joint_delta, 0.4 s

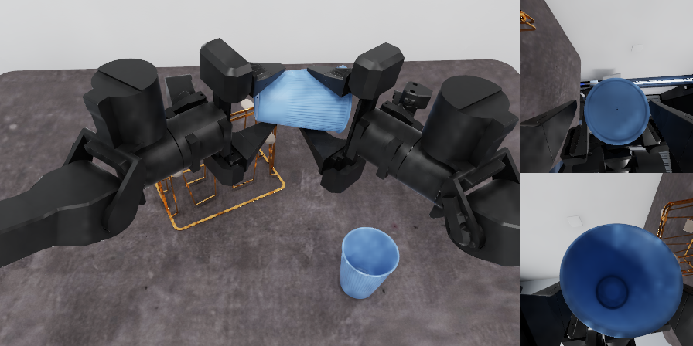R joints 29 76 47 29 -14 97, 361 -59 308, 73 68 0, -9 9 -99, 72. L joints -35 85 58 25 18 -84, 358 -10 310, 60 -80 -4, -4 -9 100, 86. Camera -35 15 623, 65 -2 -76, -3 -100 0

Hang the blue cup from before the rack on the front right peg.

R512497498501516497481 L498510511499500500458
